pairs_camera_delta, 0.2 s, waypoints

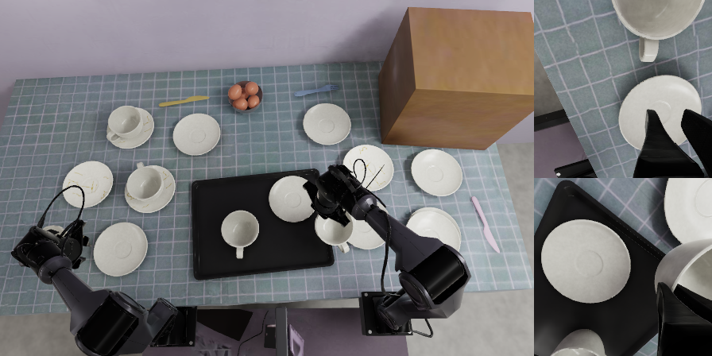R 150 89 942, 4 36 93, 67 68 -29, 4. L -483 192 918, -7 25 97, 24 -94 26, 29. Camera 1033, -2 -37 -93

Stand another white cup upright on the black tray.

R: position x=-10 y=+16 z=-6 rotation rx=-2.3 ry=+2.4 rz=+7.5 grip=-4 | L: position x=-34 y=+13 z=+1 rotation rx=+1.2 ry=-0.2 rz=-9.5 grip=+1
